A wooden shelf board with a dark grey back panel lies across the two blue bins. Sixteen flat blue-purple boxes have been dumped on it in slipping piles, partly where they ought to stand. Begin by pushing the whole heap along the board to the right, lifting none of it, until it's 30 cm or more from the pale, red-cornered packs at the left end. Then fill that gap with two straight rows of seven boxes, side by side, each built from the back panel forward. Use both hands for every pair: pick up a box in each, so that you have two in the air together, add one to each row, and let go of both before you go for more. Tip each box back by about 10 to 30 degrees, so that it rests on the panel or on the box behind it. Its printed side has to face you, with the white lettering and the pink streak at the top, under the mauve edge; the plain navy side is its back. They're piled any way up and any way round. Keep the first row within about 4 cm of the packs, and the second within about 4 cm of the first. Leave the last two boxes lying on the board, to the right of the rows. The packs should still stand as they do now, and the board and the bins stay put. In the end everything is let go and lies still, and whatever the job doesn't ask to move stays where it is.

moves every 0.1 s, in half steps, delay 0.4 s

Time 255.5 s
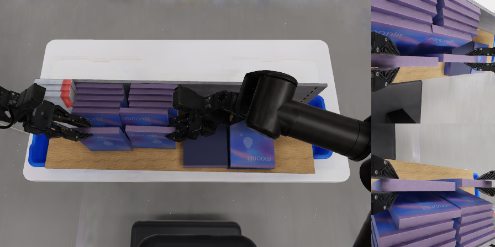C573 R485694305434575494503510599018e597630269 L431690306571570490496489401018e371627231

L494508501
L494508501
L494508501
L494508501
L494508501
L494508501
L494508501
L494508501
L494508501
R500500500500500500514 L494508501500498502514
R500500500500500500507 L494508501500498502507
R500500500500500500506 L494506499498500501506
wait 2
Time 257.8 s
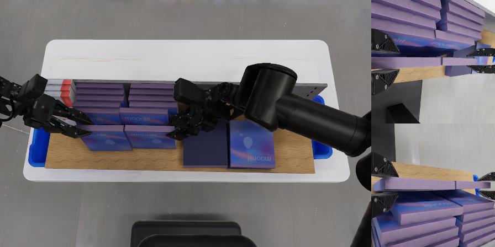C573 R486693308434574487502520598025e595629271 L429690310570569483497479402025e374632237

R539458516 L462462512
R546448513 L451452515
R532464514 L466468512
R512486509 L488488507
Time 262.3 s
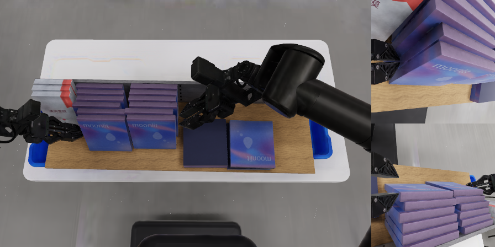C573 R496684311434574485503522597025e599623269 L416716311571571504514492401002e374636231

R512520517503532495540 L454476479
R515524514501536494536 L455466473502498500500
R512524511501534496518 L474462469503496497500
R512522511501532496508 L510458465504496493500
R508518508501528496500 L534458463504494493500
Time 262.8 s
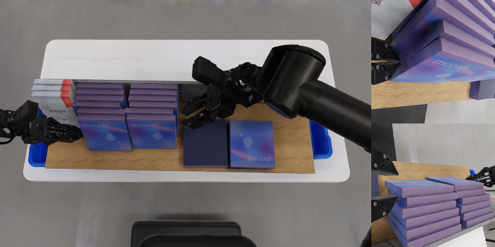C573 R497686314435576495516521597052e600624268 L412714309571570504513492401002e372633229

R506514508500524498500 L544462463502496492500
R506516508500522498500 L546464462502496492500
R510518509501522496500 L550462465504496491500
R509516506501522496500 L550460463504496491500
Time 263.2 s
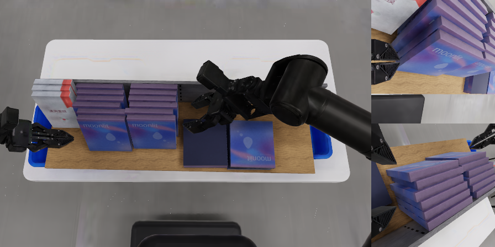C573 R500691318439578513541518589069e602629265 L413703302574566510517495402002e369620223

R503510503499514498500e498524493 L532478477501498494500
R501510502498514500500e496526493 L534478479501496494500
R502512509500522498500 L548468481504492491500
R504518507500524498500 L557460475505494489500
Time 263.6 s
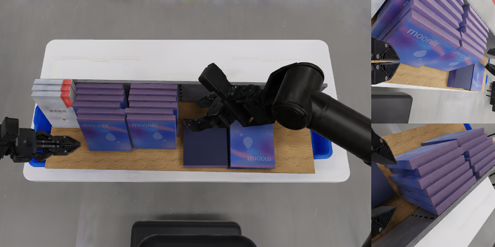C573 R502694320444579522554516582069e603632263 L422696296578561514521496402002e368609220

R498508501500512500500 L535478482502498492500
R500510502500512500500 L536478486502498492500
R504512509502520499500 L550470489504494491500
R505518505501524496500 L561462484505492489500
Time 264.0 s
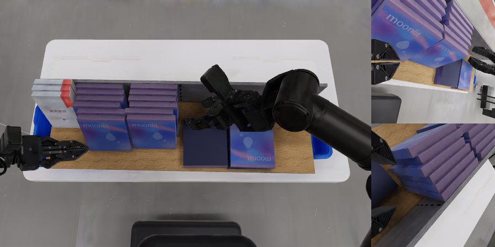C573 R505697322449581531567514573069e603636262 L432690292581556519524497403002e368601217

R500510500500514498500 L537476490504496493500
R498508501500512500500 L541478493504496491500
R504512509500520498500 L554472498507492489500e502490507
R504518507500524498500 L567466493505494487500e502490507
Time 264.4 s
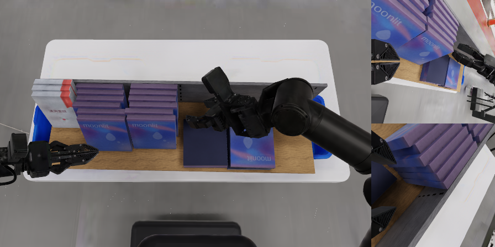C573 R507699325456581538577511563069e602639260 L441684289584550523528498404002e369597216

R503518505500524498500 L568470498505494487500
R501520502499524498500 L569472504506492485500
R501518504500524498500 L569474504506492485500
R503520505501522496500 L569476510505492487500
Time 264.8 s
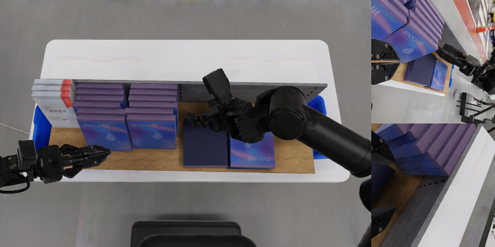C573 R508701327463581545585509553069e602642260 L451680288586543529532499405002e369596216

R503522503499522496500 L570478515505494487500
R501520504499524498500 L570476517508494485500
R498514500498514500500 L542484512506496491500
R501518502500518498500 L515494506
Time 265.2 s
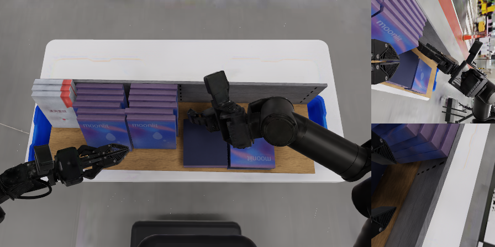C573 R511704330475582552593506536069e599646259 L464675290587533536539498408002e368601218

R511524513501532496500e469540491 L501498506
R506534508499532496500e463544491 L499498504
R504534507500530498500 L499498504
R503538505500520498500 L499498504
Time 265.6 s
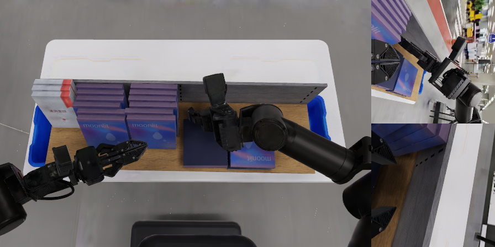C573 R513708333487582556598503518069e595652258 L474672291588526539541498409002e367608219

R499546498498510500500 L499500504
R496540489 L497500503
R494534480
R493520468
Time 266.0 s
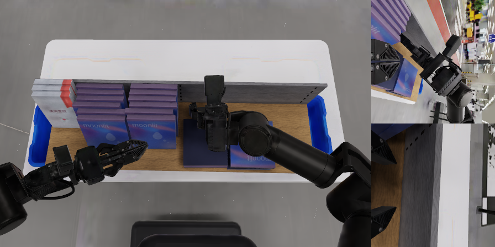C573 R515713335499581558600501501069e591657257 L474672291588526539541499409002e367608219

R494508457498502500500
R497504454
R497504454
R498506450
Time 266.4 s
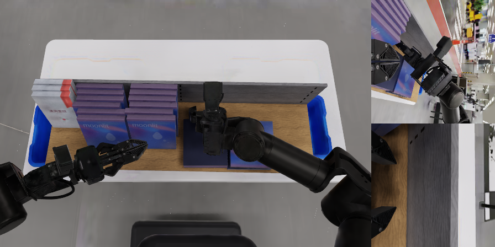C573 R515719332500582558600501499069e590660255 L474672292588526539541499409002e367608219

R498506450
R498486465
R499466479
R526462504501502502500
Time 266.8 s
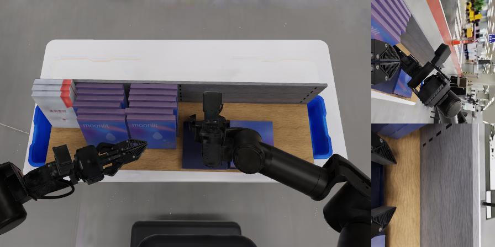C573 R515719324502581558600500497069e591662251 L473672292588526539541499409002e367608219

R552468523
R549482520e537468501
R547488517e535468498
R556496515
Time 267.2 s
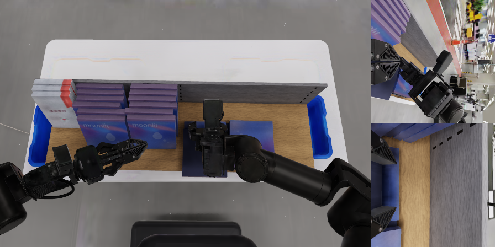C573 R516715320501582557600501497069e595661250 L473672292588526539541499409002e367608219

R573498522
R548496516
R550498516
R557500518
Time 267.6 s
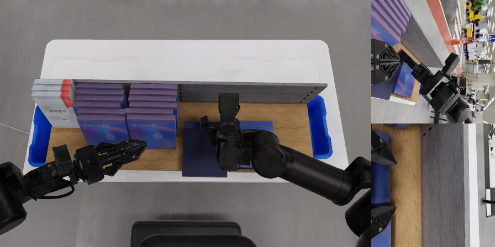C573 R528713324501582558600501497069e602655248 L473672292588526539541499409002e367608219

R576496524500504498500
R552496516
R548502516
R557510518
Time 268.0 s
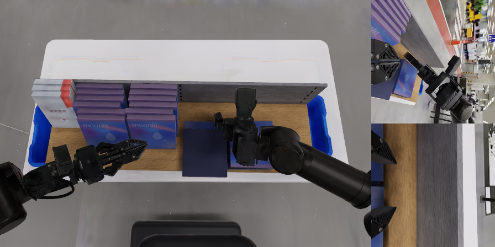C573 R539713327501582558600501497069e609650245 L473672292588526539541499409002e367608219

R554508517
R529518509
R509534504
R507536487
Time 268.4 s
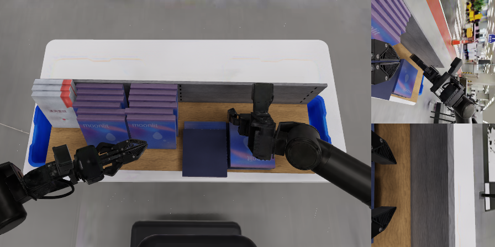C573 R551714331502582558600501496069e613646242 L473672292588526539541499409002e367608219

R498528473
R497514462
R498508456
R500504455
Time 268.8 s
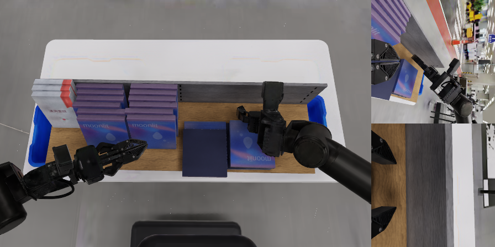C573 R555718332502581558600500495069e615644240 L473672292588526539541499409002e367608219

R499506452498496500500
R499508451
R500508449e511498470
R499508463e507504479
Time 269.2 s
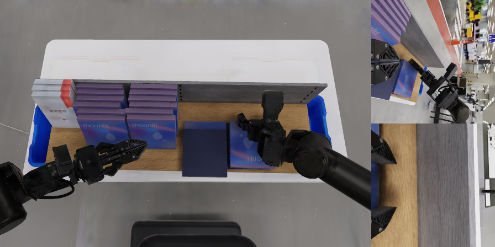C573 R555719325502581559600501495069e617644236 L473672292588526539541499409002e367608219

R496498481
R496490491
R497484495
R498480501
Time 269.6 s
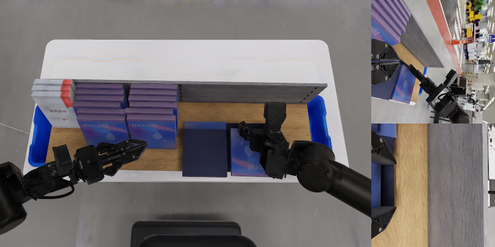C573 R555718319502581559600501497069e619643232 L473672292588526539541499409002e367608219

R499480504
R499482504
R500482502
R500482502
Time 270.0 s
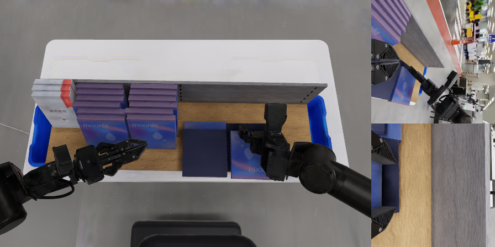C573 R555716317502582558600500497069e620642232 L473672292588526539541499409002e367608219

R498488501
R498494501
hold
hold
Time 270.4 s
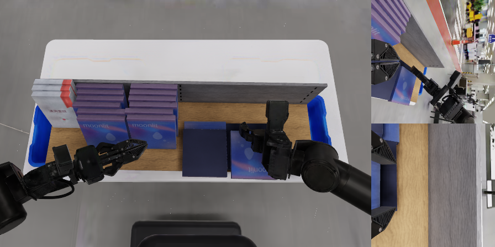C573 R555713318502582558600500497069e620641232 L473672292588526539541499409002e367608219

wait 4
R498492473506504508468 L505512495509500504535
R497484444513508515468 L511524490520500509535
R499488419510510517475 L514532485523500508526
R498492415510510519491 L512532484521502507509
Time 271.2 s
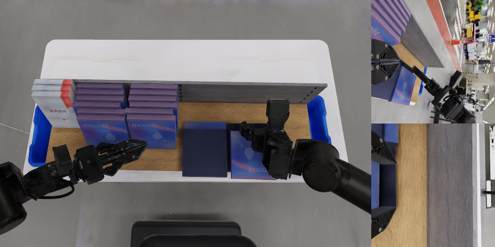C573 R555712318502582558600500497069e622639230 L473672292588526539541499409002e367609219

R498492415510508519500 L510532486520502509500
R500496414508508516500 L510530486520500509500
R498496415510510519500 L512534484523500508500
R496498413509510523500 L514538485524502510500
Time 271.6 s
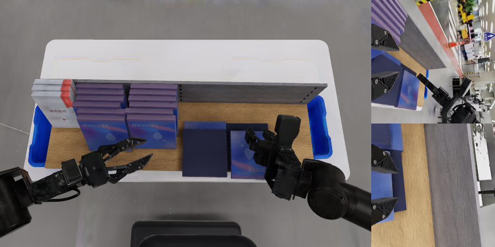C573 R554706306495573568598516490039e626633220 L476677290587525543539520410036e367614219

R498502421506508520500 L511532486520500509500
R500506424507508522500 L512534484524500510500
R498504421512510528500 L515544479530502511500
R502518422507508530500 L517548479532502512500
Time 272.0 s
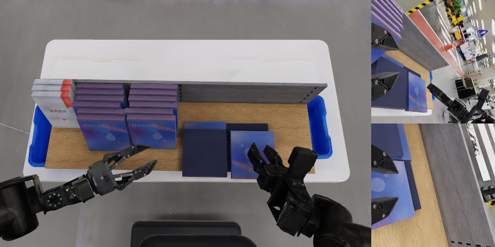C573 R553703293491565576595530486039e628627213 L478683287586523546536537414036e368619219

R500522432506506534500 L517548481532500514500
R501520443508506535500 L517548479532500514500
R499522442509504533500 L518546478532502512500
R501520445509504533500 L515548479534502512500
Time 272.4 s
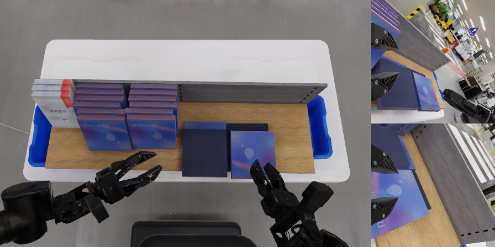C573 R552701280483554582586550485039e629627208 L481690284585519550531558425036e369627219

R500520447508506535500 L515548481534500514500
R499522454508504535500 L517548479532500514500
R498524458506502534500 L518546478532502514500
R498526473506500534500e490518475 L516546477534502514500
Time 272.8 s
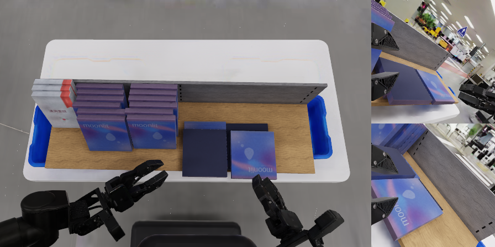C573 R552703271473540587569571489039e627632203 L484699280584514553523579443036e371636218

R496530483506500534500e490516481 L517546479534500512500
R500532498506498534500 L518548478532500512500e528552476
R499534504504496534500 L516546477532502514500
R504518511504498519500 L507528489519500509500
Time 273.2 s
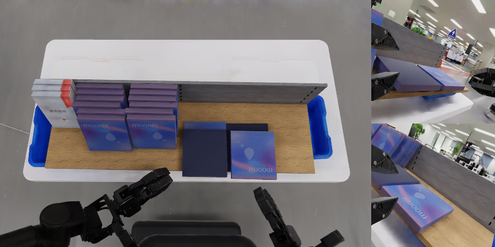C573 R551707264465526590547588493039e625638199 L488708276583509555513593466036e375646216

R500516508504498517500 L506524491515500506500
R499520506503496521500 L511524488519500507500
R502522509504496519500 L512528484517500506500
R502514509503498513500 L507520487513500505500
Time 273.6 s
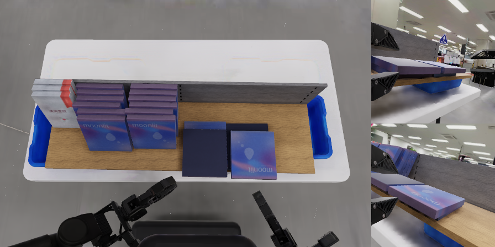C573 R551712264459516590527596496039e623641198 L491716273583504555505599486036e380654213

R501514506504498511500 L504512493505500503500
R501514504503498513500 L503502497
R503516505501498513500
R501514504501498513500
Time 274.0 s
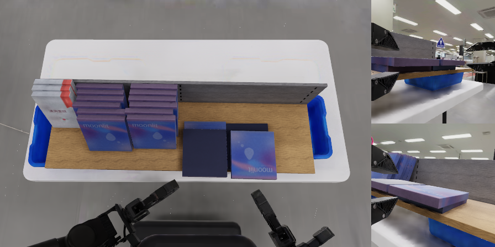C573 R551716265455508589514599498039e622643198 L492720271584501555500600499036e383658212

R501514506503498513500
R501512504502498509500
R501506502
hold
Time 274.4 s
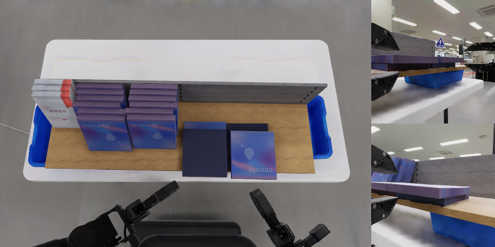C573 R550719266453501588502600499039e621646199 L492720271584501555499600499036e383659211

hold
hold
L519502515500490500500
L535502527500482500500
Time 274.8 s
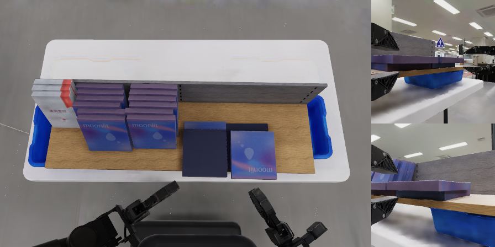C573 R550720266452500588500600500039e620648199 L492720271584501555500600499036e384660211

L533496518500488498500
L523498516
L520500519500496500500
L520500521
L511500515
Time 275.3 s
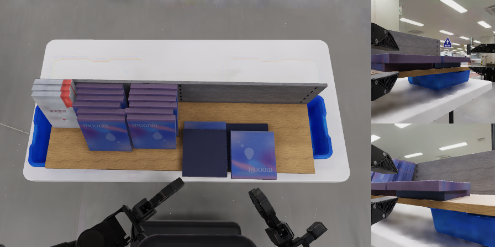C573 R551720266452500588500600500039e620648199 L498720274579501561500600499036e387663210

L507500514
L509500513
L511500513
L509500513
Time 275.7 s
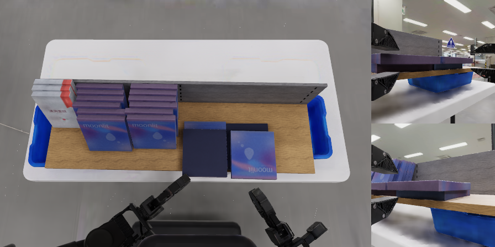C573 R551720266452500588500600500039e620648199 L501720277578501563500600499036e390666210

L509500513
L509500513
L506500508
L501500504
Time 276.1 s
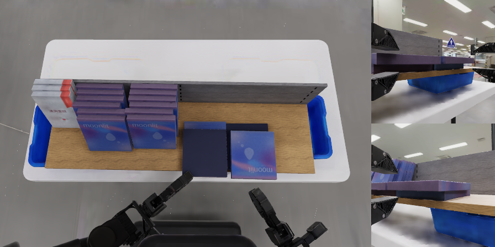C573 R551720266452500588500600500039e620648199 L504720279578501563500600499036e391668211

L497502503
L497502503
hold
hold
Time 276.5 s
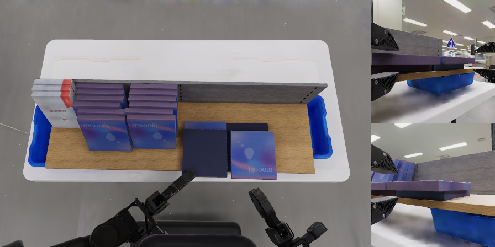C573 R551720266452500588500600500039e620648199 L505720280578501563500600499036e392669211

hold
L500500502500500500463
L500500500500500500463
L500500500500500500473
L498508500498500501482
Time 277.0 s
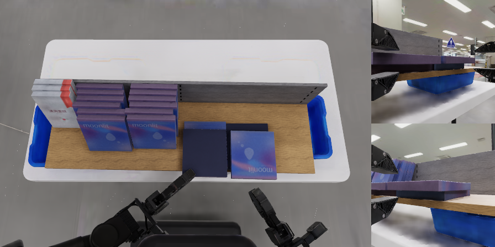C573 R551720266452500588500600500039e620648199 L505720280578501563500600499037e392669211

L498508500498500501482
L498506500500500502482
L498506500
L498506500
